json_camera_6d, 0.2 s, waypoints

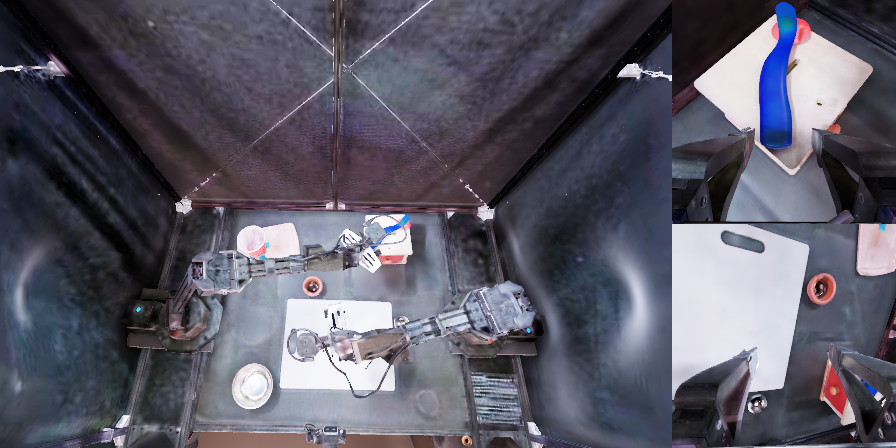R -7 275 882, -26 9 96, -16 -99 5, 64. L 119 72 1071, 52 -15 84, 66 69 -28, 45. Camera 1142, 1 -42 -91
{"right": {"position": [-0.007, 0.275, 0.882], "rotation": [-0.951, 0.141, -0.274, -0.159, -0.986, 0.046], "gripper": 0.064}, "left": {"position": [0.119, 0.072, 1.071], "rotation": [0.540, -0.704, -0.461, 0.662, 0.694, -0.284], "gripper": 0.045}}

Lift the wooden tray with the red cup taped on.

{"right": {"position": [-0.007, 0.280, 0.882], "rotation": [-0.950, 0.147, -0.276, -0.165, -0.985, 0.045], "gripper": 0.064}, "left": {"position": [0.061, 0.038, 1.038], "rotation": [0.641, -0.666, -0.382, 0.603, 0.745, -0.285], "gripper": 0.046}}
